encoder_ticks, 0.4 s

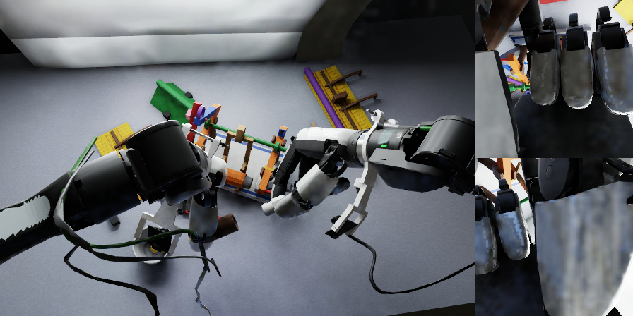R joints -11 -55 50 -5 -37 8, 334 -31 178, -42 83 -36, -72 -7 69, 20, tips 23 96 79, 27 53 85, 23 74 8, 40 72 -2, 58 70 -13. L joints 6 -71 51 19 71 6, 299 87 143, -61 -37 -70, 74 4 -67, 26, tips 34 -97 69, 36 -49 77, 15 -76 6, 30 -74 -6, 46 -72 -18. Camera 166 40 744, 40 -2 -92, -6 -100 0
1919,1421,2613,1992,1633,2135,20,23,96,79,27,53,85,23,74,8,40,72,-2,58,70,-13,2112,1241,2631,2269,2861,2118,26,34,-97,69,36,-49,77,15,-76,6,30,-74,-6,46,-72,-18

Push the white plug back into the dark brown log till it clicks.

1919,1421,2613,1992,1633,2135,0,23,96,79,27,53,85,23,74,8,40,72,-2,58,70,-13,2097,1217,2636,2267,2878,2104,0,35,-97,69,36,-49,77,15,-76,6,30,-74,-6,46,-72,-18
